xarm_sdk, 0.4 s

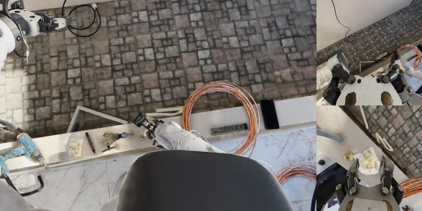R 349 67 24, 24 35 -91, 83 -56 0, 62. L 558 342 651, 78 -21 -59, -27 -96 -1, 120. Camera 176 25 1194, 24 1 -97, 5 -100 0
right.set_servo_cartesian([349.0, 67.2, 23.9, -179.9, -25.1, 55.6])
right.set_gripper_position(441)
left.set_servo_cartesian([558.3, 341.6, 650.5, -178.6, -53.6, -16.8])
left.set_gripper_position(850)

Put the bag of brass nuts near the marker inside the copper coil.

right.set_servo_cartesian([350.7, 70.0, 16.0, -180.0, -25.0, 55.6])
right.set_gripper_position(447)
